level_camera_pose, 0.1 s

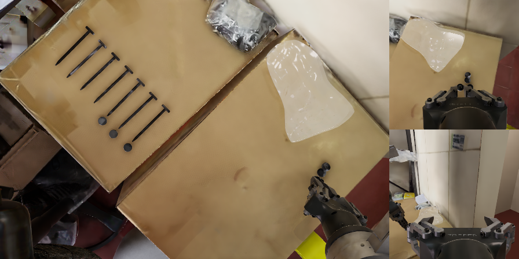R 482 524 -184, -25 25 93, 97 0 26, 102. L 290 631 -125, 16 94 30, 88 0 -48, 14. Camera 729, 12 99 -6, 99 -12 0
R620631204475525593597500526102 L572658219516594530588500452014

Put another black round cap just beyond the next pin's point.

L573657218517594530588499452000
